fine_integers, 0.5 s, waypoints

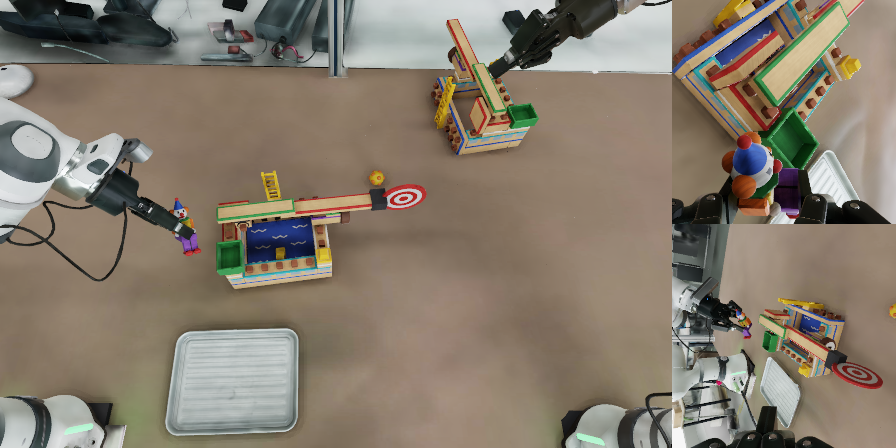R 545 -259 420, -28 76 -58, 31 -50 -81, 0. L 358 298 183, -16 -64 -75, -45 -63 63, 43. Camera 11 -1 904, 45 0 -89, 2 -100 1
54548,-25898,42013,-21358,-5178,1335,0,35815,29783,18300,23362,-6410,161,4272

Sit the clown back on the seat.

54598,-25901,41980,-21354,-5151,1377,17,37957,20816,22300,20810,-13095,5708,254
